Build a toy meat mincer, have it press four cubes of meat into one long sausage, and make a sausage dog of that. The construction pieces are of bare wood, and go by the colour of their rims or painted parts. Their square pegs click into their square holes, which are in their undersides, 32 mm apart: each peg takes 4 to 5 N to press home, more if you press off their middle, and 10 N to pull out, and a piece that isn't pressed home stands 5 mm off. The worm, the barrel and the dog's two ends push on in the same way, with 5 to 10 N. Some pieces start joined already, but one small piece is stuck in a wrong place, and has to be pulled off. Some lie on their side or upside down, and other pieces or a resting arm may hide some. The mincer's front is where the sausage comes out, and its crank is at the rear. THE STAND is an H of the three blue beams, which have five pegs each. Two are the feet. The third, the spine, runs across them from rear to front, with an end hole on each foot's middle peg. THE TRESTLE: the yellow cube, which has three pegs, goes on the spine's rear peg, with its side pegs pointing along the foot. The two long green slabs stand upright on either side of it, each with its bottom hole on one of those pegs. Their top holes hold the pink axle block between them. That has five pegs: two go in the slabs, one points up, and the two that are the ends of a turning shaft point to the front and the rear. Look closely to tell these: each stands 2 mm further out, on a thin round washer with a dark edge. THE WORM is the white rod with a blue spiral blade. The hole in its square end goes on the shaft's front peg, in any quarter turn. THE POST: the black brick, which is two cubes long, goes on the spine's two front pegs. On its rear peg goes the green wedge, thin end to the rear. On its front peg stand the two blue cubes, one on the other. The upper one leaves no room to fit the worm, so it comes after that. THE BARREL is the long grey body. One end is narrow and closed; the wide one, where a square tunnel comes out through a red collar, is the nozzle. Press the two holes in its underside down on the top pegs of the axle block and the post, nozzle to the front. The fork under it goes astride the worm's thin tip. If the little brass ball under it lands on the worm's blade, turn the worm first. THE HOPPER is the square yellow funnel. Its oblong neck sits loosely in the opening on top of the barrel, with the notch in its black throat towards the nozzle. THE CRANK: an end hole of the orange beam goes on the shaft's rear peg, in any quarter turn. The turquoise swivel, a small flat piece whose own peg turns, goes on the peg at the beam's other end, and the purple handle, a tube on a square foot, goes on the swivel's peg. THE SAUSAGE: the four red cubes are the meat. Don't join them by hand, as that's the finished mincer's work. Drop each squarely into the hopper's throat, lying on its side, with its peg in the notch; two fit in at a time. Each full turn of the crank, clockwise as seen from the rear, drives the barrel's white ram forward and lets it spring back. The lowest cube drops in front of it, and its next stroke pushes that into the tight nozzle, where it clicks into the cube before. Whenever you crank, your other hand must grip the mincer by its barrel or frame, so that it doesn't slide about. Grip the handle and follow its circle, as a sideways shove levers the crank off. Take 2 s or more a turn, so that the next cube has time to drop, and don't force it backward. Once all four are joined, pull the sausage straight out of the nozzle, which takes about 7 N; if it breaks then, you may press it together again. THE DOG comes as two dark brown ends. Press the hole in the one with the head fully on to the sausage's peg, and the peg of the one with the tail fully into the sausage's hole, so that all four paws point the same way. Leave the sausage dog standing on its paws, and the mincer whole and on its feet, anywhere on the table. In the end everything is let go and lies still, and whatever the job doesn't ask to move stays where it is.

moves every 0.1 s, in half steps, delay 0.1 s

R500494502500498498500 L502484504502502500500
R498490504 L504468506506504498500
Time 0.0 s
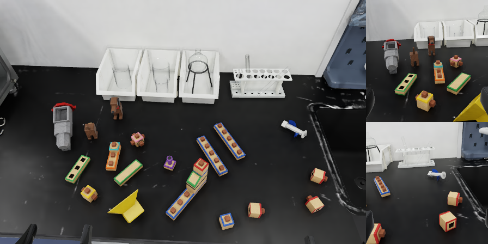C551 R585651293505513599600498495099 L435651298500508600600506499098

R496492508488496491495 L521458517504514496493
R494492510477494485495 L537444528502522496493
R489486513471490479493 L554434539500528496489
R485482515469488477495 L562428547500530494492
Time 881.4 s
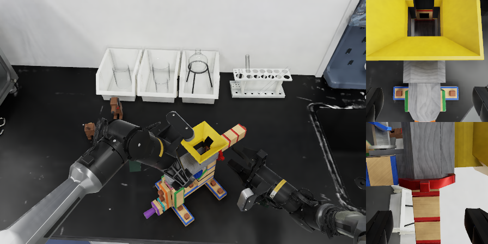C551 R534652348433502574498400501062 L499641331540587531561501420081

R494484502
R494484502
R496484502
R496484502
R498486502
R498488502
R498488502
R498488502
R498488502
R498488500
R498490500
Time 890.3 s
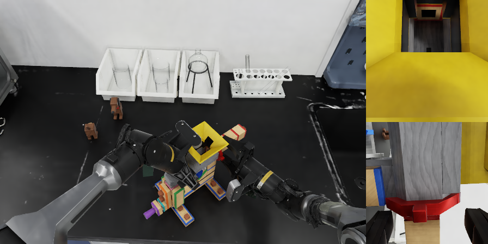C551 R527651354432500573499400499062 L504655337540587530561499421052

R497504512
R498504510
R498504508
R498504508
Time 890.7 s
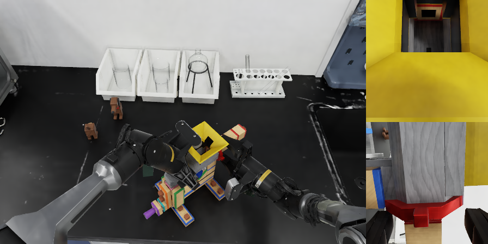C551 R526651355432500573499400499062 L504655337540587530561499421052

R498504508
R500504508
R500504508
R500502506
R500502504
R500502504
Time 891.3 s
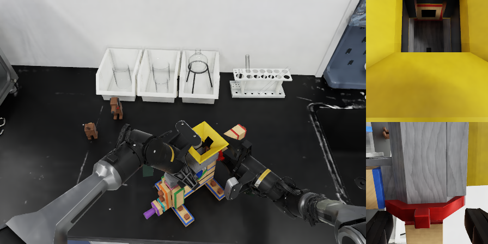C551 R526652355432501574499400499062 L504655337540587530561499421052

R500502504
hold
R500502504
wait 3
R500500500500500502460
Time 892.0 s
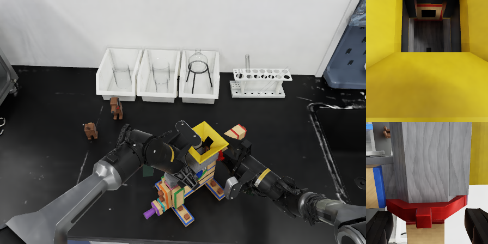C551 R526652356432501574498400500062 L504655337540587530561499421052

R500500500500500502460
R500498500500500500460
R500496498500500500470
R500496498500500500470
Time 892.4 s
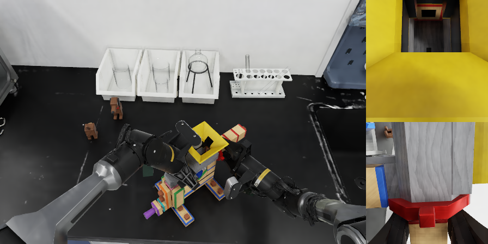C551 R527652356433501574499400501031 L504655337540587530561500421052

R500496498502500500470
R500496498
R500496498
R500496498
R500496498
R500496498
R500496498
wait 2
R504496502
R506496506500502502490
R514496509500504502490
R521496515500506502490
R527496521500508502490
R533496524498510502490
R539496528498512502490
R546494534498514502490
R552494538498516504490
R558496543498518504490
R562496545496520504490 L496500498
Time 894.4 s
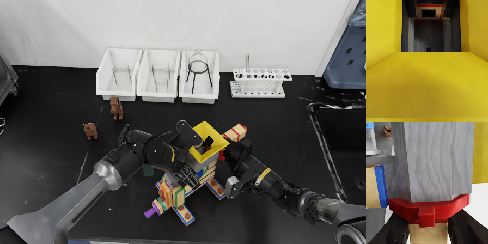C551 R527652356433501574498400500031 L505655337540586531561500421052

R566496549496522504490 L496502496
R568496549494522506490 L496502496
R570496551494522506490 L496502494
R572496551494524506490 L496502494
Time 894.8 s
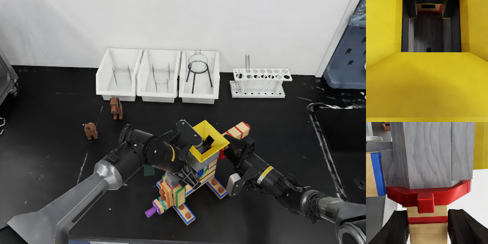C551 R531652359435501576499400501031 L505654338540586531561500421052

R568496547496522506490 L494502494
R539500530496514504490 L496500496
R521500517498506504490 L496500496
R519498515498506502490 L496500496
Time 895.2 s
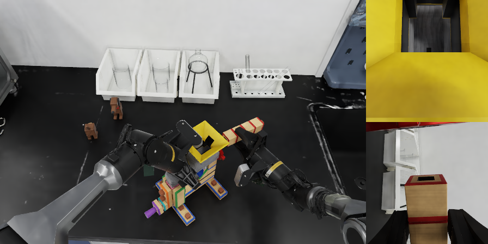C551 R539652365444501583501400502031 L505655337540586531561500421052

R521498517498506502490 L496500496
R519498515 L496500496
R517496513 L496502496
R513498511 L496500496
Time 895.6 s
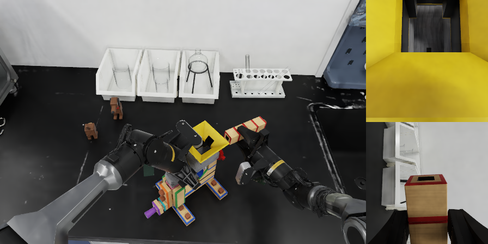C551 R541652366446502584501400503031 L504655337540586530561500421052

R508498510
R506498508
R506498506
R506498506
R504500506
R504500506
R504498506
R504498506
R504498506
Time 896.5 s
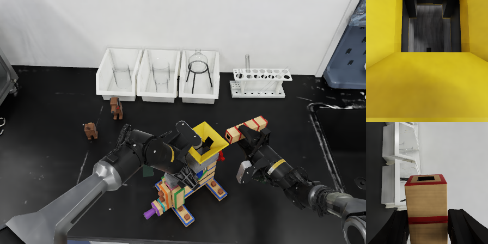C551 R542652367446502584502400503031 L504655336540587530561499421052

R504498504
R504498504
R504498504
R504500504
R504498504
R510488508502502502490 L502502502500500500525
R517478511506504502490 L502502502500500500525
R531454517510508504490 L500502502500500500520
R543434522514510503490 L500508504
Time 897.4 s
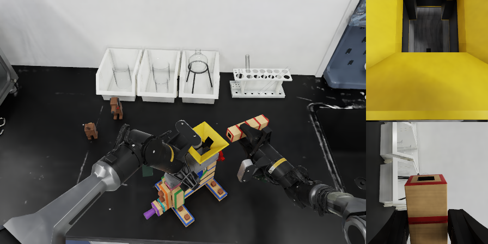C551 R543650368447500585502400502031 L504653336540586531560500420075

R543430520516510503490 L502512504
R553428524510514508490 L500510504
R561434525504518510490 L500508502
R551450522502514510490 L500508502
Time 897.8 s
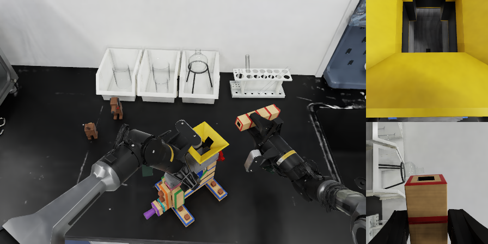C551 R551641372453494588504400496031 L504653336540586531560500420075

R553470522491518516490 L494496498
R557488523481520521490 L486484493
R563498525473524527490 L477466487
R567502525471526529490 L471456483
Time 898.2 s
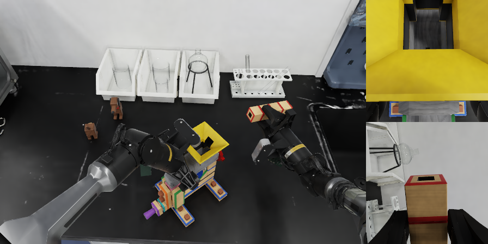C551 R559640376464499593513401504031 L503649335541586531560500420075

R565506521471526531490 L463452486496496502500
R563506517473526531490 L457452488498494502500
R559504513475524531490 L444458503500484500500
R555502509477522529490 L433464517504476500500
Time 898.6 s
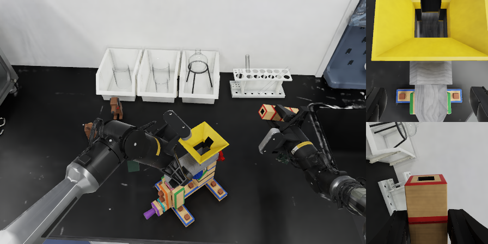C551 R569644379478511597531407518031 L496638332541585534562501421075

R542496506485518523490 L443480523502478500500
R538496504487516523490 L439488531504474498500
R536496502489516523490 L436494535504472498500
R536494502489516521490 L434498539504470498500
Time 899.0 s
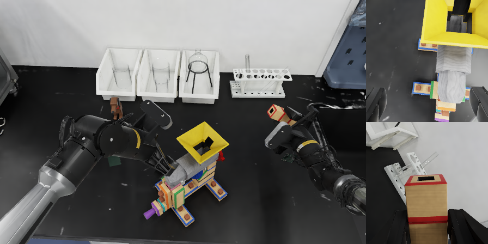C551 R576647380486520597545414524031 L486631336539581543572503430075

R526490501493512514490 L453506532502478498500
R522488499495510512490 L461512532502480498496
R518486499497508512490 L465514532502482500500
R518486499496508510490 L466514534502482500500
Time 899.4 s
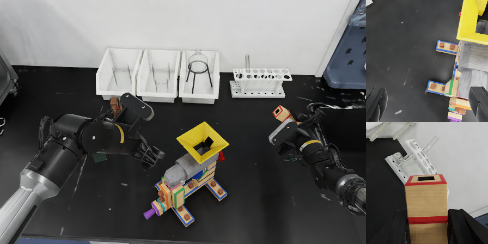C551 R579649379491525596553419526031 L479629339535579550579504438072

R516486501498508508490 L469516531500484500500
R514484501498506508490 L475516527500486500500
R514482501500506506490 L479518525500486500500
R510482500 L483518523498490500500
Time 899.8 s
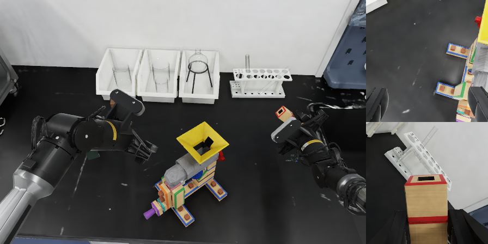C551 R581650379494528596558423526031 L475628342532577554582505444072

R510482500502502502490 L483518523498490500500
R510482500502502504490 L483518523498490500500
R510484500500504504490 L483518525500490500500
R506482500 L485518523500490500500
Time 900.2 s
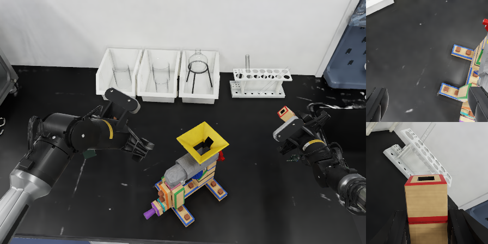C551 R582650379496530595561425526031 L473627343531577556584505446072

R504482500 L491520520498492502500
R502480500 L495520516498494502500
R502478502 L497520516
R500478502 L497520516
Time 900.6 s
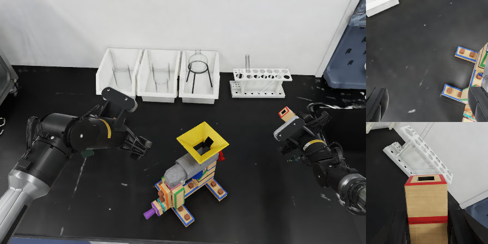C551 R583651379496530595562426526031 L472627343530576557585505448072

R500478500 L497520516
R500480500 L497520516
R500480500 L497522516
R500480500 L499520514
R500480500 L498520510
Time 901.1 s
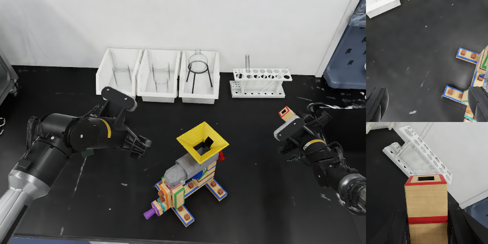C551 R583650379496530595562426526031 L471627344530576558586506449072

R500480500 L500518510
R500480500 L500518510
R500480500 L500518508
R500484502 L500518508
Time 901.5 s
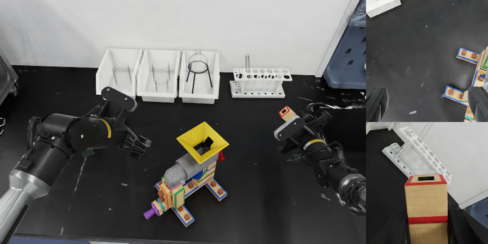C551 R583649379496529596562426525031 L471628344529576558586506449072

R500490502 L500518508
L498518508
L500516510
L500516510
